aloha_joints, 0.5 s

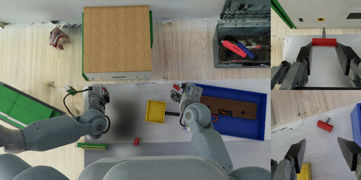R joints -83 78 18 100 44 -41 28, 346 -176 73, 45 8 -89, -20 -96 -19, 53. L joints 33 -41 63 -102 -85 -7 -53, 364 181 98, 56 0 -83, 0 -100 1, 36. Camera 133 31 1330, 18 -1 -98, -3 -100 0
[0.572, -0.708, 1.100, -1.782, -1.490, -0.114, -0.931, 0.35, -1.452, 1.355, 0.313, 1.743, 0.763, -0.714, 0.488, 0.52]

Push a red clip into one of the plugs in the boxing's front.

[0.641, -0.780, 1.047, -1.648, -1.452, -0.124, -0.887, 0.00, -1.336, 1.469, 0.300, 1.663, 0.927, -0.694, 0.831, 0.53]
